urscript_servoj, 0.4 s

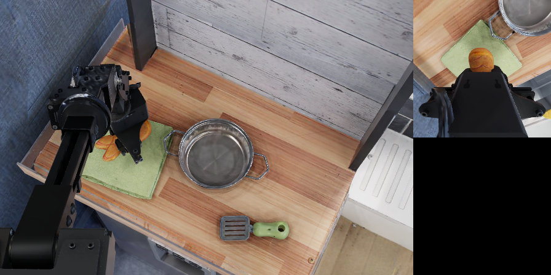R joints 28 11 24 -3 53 61, 270 143 63, 0 0 -100, -52 -86 0, 19. Camera 74 -89 769, 33 18 -93, 48 -87 0
servoj([0.4933, 0.1909, 0.4173, -0.0450, 0.9222, 1.0636])
rq_move(156)

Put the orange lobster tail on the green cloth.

servoj([0.5090, 0.2368, 0.4328, -0.0469, 0.8804, 1.0772])
rq_move(224)
